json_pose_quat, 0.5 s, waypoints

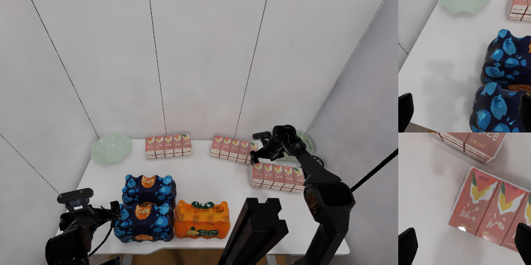R 419 -252 176, 19 7 -98, 27 -96 -1, 90. L 147 347 270, 65 21 -73, 29 -96 -2, 100. Camera -115 51 891, 70 -2 -72, 0 -100 3
{"right": {"position": [0.419, -0.252, 0.176], "rotation": [0.021, -0.986, -0.133, -0.100], "gripper": 0.090}, "left": {"position": [0.147, 0.347, 0.270], "rotation": [0.064, -0.920, -0.132, -0.363], "gripper": 0.100}}

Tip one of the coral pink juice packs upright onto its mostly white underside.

{"right": {"position": [0.500, -0.385, 0.121], "rotation": [-0.008, -0.993, 0.078, -0.091]}, "left": {"position": [0.147, 0.347, 0.271]}}
